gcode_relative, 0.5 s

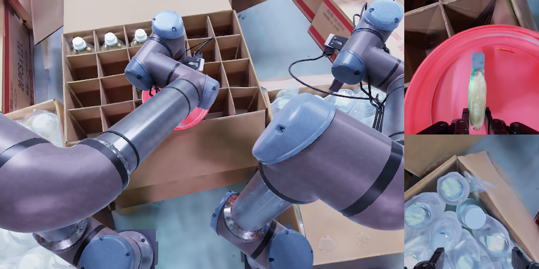R 529 -475 508, 7 -15 -99, 83 -54 14, 88. L 525 64 461, -1 1 -100, -99 17 1, 22. Camera 36 -1 1291, 36 -2 -93, -3 -100 1

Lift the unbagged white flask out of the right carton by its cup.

T1 G91 G1 X14.4 Y-9.1 Z-82.5 A6.1 B2.5 C-25.6 S87.6
T2 G91 G1 X0.3 Y0.0 Z49.7 A0.0 B0.0 C0.0 S0.2
